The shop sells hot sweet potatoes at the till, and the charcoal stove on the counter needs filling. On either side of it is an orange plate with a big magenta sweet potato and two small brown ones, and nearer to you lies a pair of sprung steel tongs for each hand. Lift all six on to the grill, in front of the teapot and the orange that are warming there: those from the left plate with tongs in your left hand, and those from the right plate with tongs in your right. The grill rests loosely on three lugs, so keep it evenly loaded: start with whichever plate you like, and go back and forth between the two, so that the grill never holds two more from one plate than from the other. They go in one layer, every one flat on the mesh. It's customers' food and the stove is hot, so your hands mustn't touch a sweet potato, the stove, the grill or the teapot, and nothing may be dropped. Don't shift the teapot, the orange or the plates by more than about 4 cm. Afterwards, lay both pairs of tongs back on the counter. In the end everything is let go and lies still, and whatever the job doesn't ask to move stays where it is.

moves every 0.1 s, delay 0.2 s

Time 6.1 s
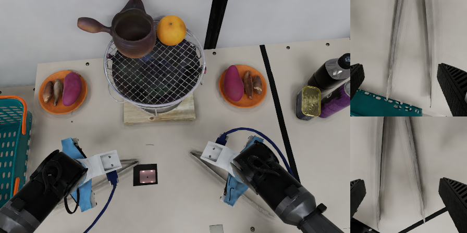C571 R542667264514599504547489588095 L439667264477597510533517407096

R504512497495501498500 L499513495494501502500
R505519496492501496500 L499519494491501503500
R506524495490500495500 L499522493490501503500
R504526496491500496500 L500523494490500502495
R502526497492499497500 L501522496491500501495
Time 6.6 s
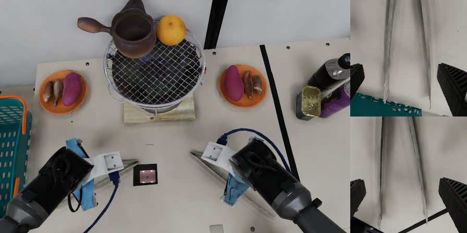C571 R544671263517598497549494587095 L438673262473596503530511405096

R500524499493499498493 L501520498493499500493
R500522500494499498493 L501517499494498500500
R500515500496498499460 L502510501497498499460
R500509500498498499461 L502504501499498499461
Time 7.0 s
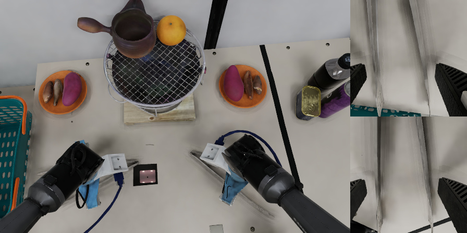C571 R544679262520598490549499587090 L438680261471595494528503404088

R500505500499498499475 L503500502500498498475
R500504500499499499493 L502499503500498498493
R500494501503499501500 L502489503504499498500
R500485501506498502500 L502479503508499497500
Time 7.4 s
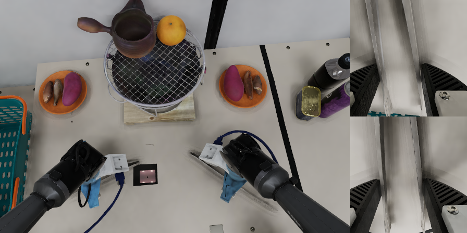C571 R544680262520597490549499587053 L438681261471595493529502404052

R500469502513498505500 L502466504514498494500
R499456503518498507500 L500458503518497493500
R500453503520500508500 L499461503520495490500
R502456502520502510500 L498467504520493489500
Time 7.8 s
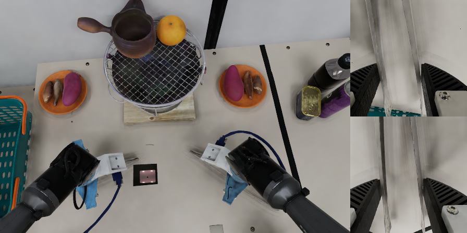C571 R543672263514599501549492587053 L438673262476597503530511405052

R502465502518504512500 L497473504519492487500
R501472502517505514500 L498476506519491486500
R500477503517506515500 L498477505519491485500
R498478505518506517500 L500477505519490485500
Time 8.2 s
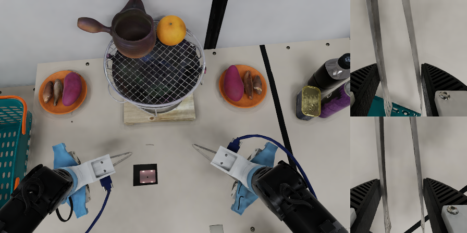C571 R544660263502598521553481582053 L437664263486597522538526411052

R497477507519506517500 L500476507520490485500
R496477508519506517500 L499475508520490485500
R496476509520506516500 L499474509520490485500
R496474509521506516500 L499474510520490484500
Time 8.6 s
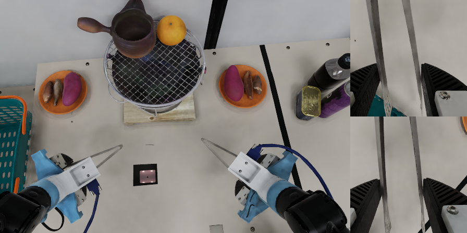C571 R545654263488591539564477573053 L436658264497591540550536421052

R497472509521505515500 L498473512520489484500
R497471509522505515500 L498472513520489484500
R497470510522505515500 L497471515520489484500
R497468511523506515500 L497470517520488484500
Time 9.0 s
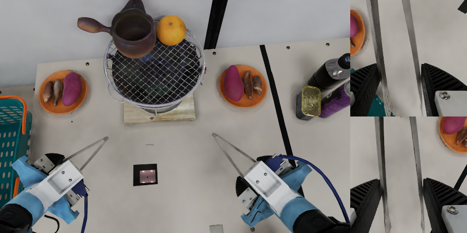C571 R544648264477578558573474563053 L435651267505582558563542435052

R497466513523506515500 L496469520520488484500
R498464513523506515500 L495468522520488484500
R499461516522507516500 L493468525520488484500
R499459517522507516500 L493467528520488483500
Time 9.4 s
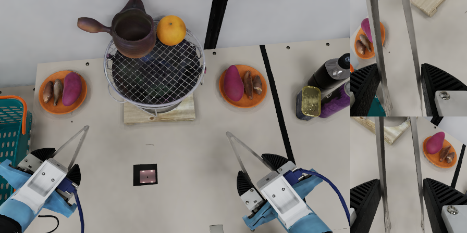C571 R544640267471559575581473552053 L433645272508569572576542451052

R500456522522507517500 L492468531520487482500
R501453526522508518500 L491469534519487482500
R502455533518509518500 L490474535517488483500
R503459538515509517500 L490477534515489484500
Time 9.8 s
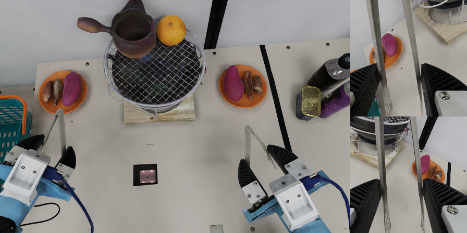C571 R543630272469537587588478541053 L431637281508552585588536469052

R503467537511508515500 L491480529513491486500
R503474540509509513500 L491482528513492487500
R503478543508510512500 L491482529513492488500
R502480547507511511500 L490482531513492488500
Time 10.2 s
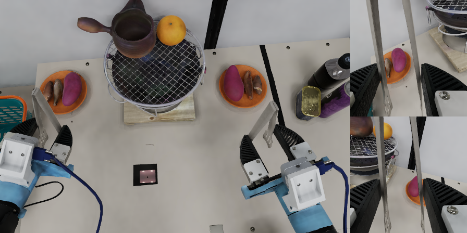C571 R544623283473524593595489530053 L429634290506541591595526482052

R501480535507509508500 L492483523510494491500
R503483535507510505500 L492482524511494491500
R504487539506513504500 L491479527513493489500
R504486545507514504500 L490478531515492488500
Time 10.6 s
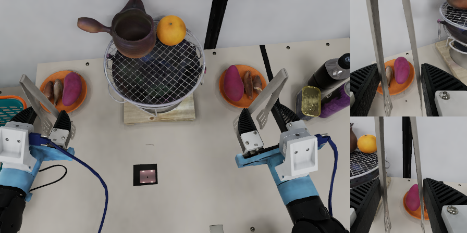C571 R544622295480520596598498520053 L427634298503535594598518490052

R504487534506511502500 L491478524513493491500
R503490530506511501500 L491478522512494492500
R502491527506511501500 L492479520511495493500
R502493527505510500500 L493480519511495493500
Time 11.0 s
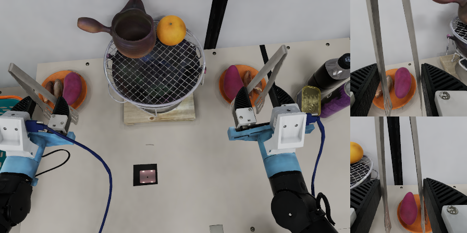C571 R545623307493518598600501507053 L425633305500526597599510498052

R502493523505509500500 L494480517510496494500
R501492519505507500500 L494480514509496495500
R500493513505505499500 L494481511508497495500
R499495509504502500500 L495482509508497496500
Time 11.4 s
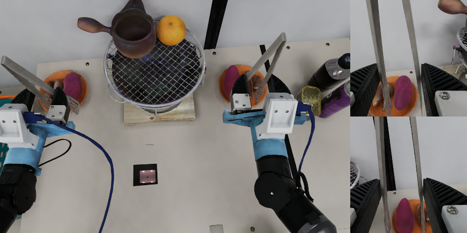C571 R546625314503517599600502497053 L423632310497521598600505502052

R499496507504501500500 L496483508508498496500
R498497506504500500500 L496483507507498497500
R498498505504500499500 L496482507507498497500
R499500505503500499500 L497482507507498497500
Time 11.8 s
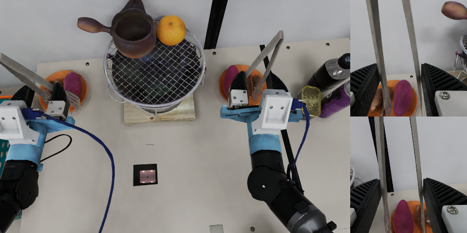C571 R546627316504516599600502495053 L423632312496519598600503503052

R500498504503500499500 L497482506507498498500
R500495503503500499500 L497483504506498498500
R501493502503501499500 L497484503505498498500
R501492502503501498500 L497484503505499499500
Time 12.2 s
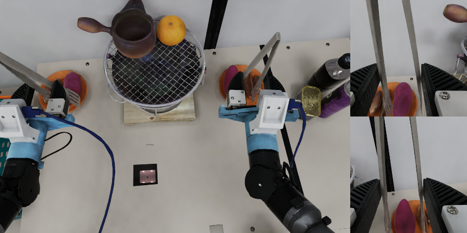C571 R545629317504516599600502496053 L422631313495517598600502504052

R501492503503501498500 L498484503505499499500
R500493502503501499500 L499486503505500499500
R499494502 L499490501503500499500
R499494502 L499494500
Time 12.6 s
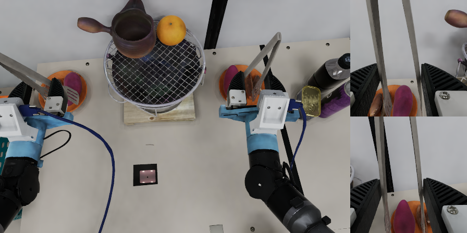C571 R546628317505514599600502495053 L422628314495514599600500505052

R499496502 L500498500
R498497501
R499498501
R499498500
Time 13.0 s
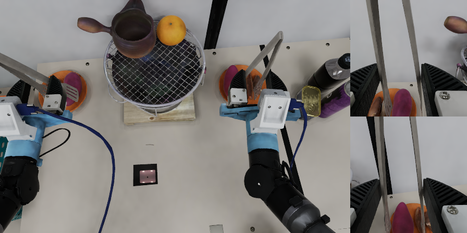C571 R546627317506513599600502494053 L422628314495513599600499505052

hold
hold
hold
hold
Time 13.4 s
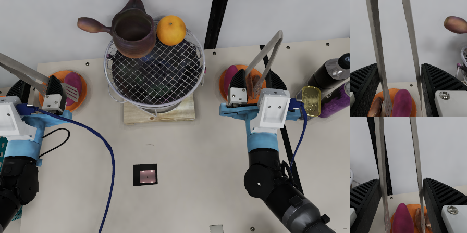C571 R546627317506513599600501494053 L422627314495513599600500505052

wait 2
R497505510
R495510520500501500500
R494516529500502500504
R496520532501504501500
R499521524501503501500
R501521515501503501500
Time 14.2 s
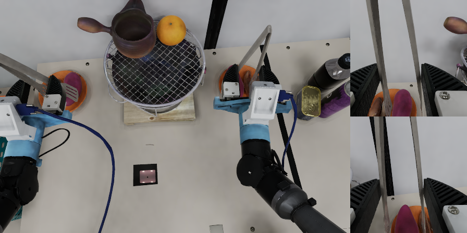C571 R543632325506514599600500494057 L422628314495513599600500505052

R503519507
R504518504
R503517501
R504518500501500501500
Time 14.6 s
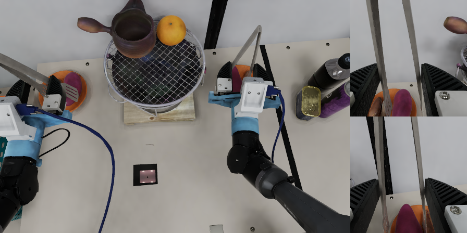C571 R542639329508513599600500492057 L422628314495513599600500505052

R504514499
R504509498
R505504498
R505503498
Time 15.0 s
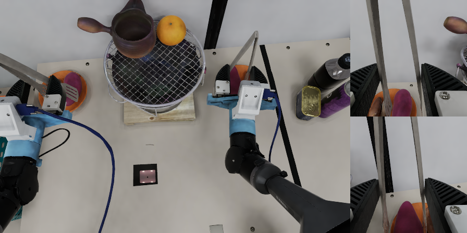C571 R542642330507512599600501493057 L422628314495513599600500505052

R505504498
R505504498
R504503499499501500472
R503502499499501500472
R502501500500500500480
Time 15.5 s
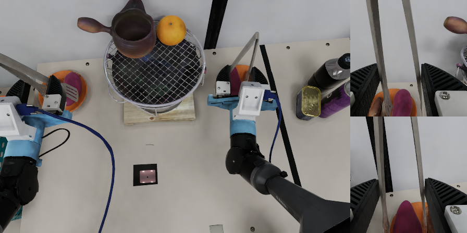C571 R543643329508512599600501492049 L422628314495513599600500505052

R501501500500500500480
R501491499500500500480
R501480499
R501464498501500500490
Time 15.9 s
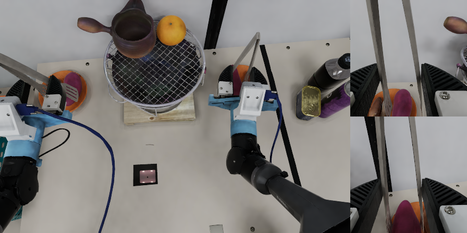C571 R543643329508512599600501492049 L422628314495513599600500505052

R502449497
R502436495505500501490
R502431492506499501490
R500430490507497501490
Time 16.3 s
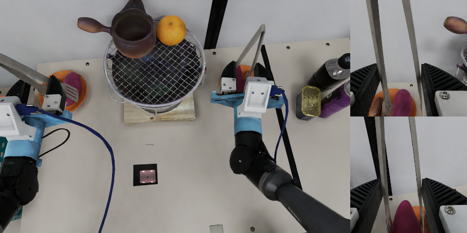C571 R544631328508512599600501492049 L422628314495513599600500505052

R498429488507496501490
R491431486507493501490
R485432484506491501490
R475444483505488500490
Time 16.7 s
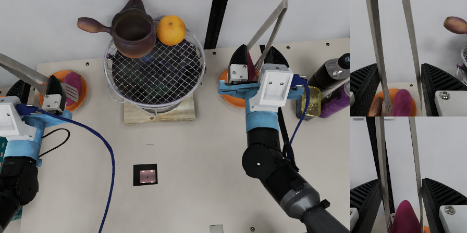C571 R544608324504504600600503496049 L422628314495513599600500505052

R467454483503486499490
R470471486502488499490
R476481490501491499490
R482487493501493499490
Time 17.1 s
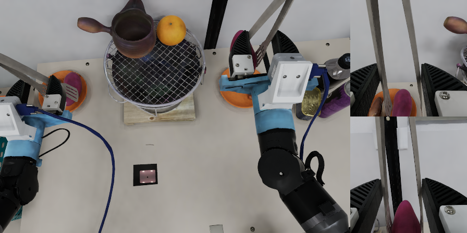C571 R538596321494501600600502506049 L422628314495513599600500505052

R485487494501494499490
R487487494502495500490
R490486495502496501490
R492487495502497501490
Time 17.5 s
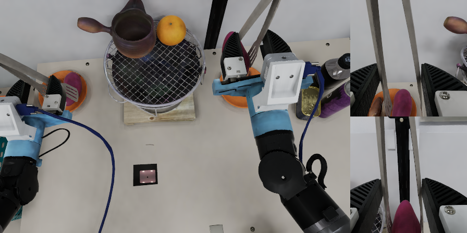C571 R534596320490503600600500510049 L422628314495513599600500505052

R493487496502497501490
R494487496502497501490
R494487496502497501490
R495489496
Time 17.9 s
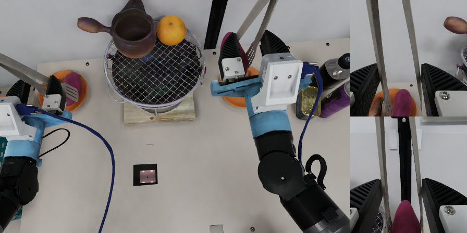C571 R533595319489502599599501511049 L422628314495513599600500505052

R497494498
R498498499
hold
hold
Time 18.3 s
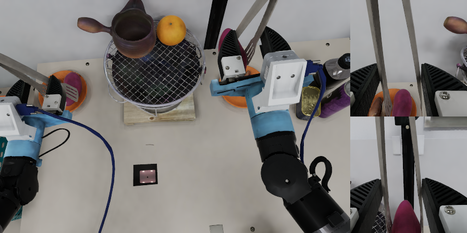C571 R532593319488501599599501512049 L422628314495513599600500505052

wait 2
R489498497500497500490 L498504511
R477497494500494500490 L496508522
R466496491499490500490 L494513531
R459496489498488500490 L494517533501500500500
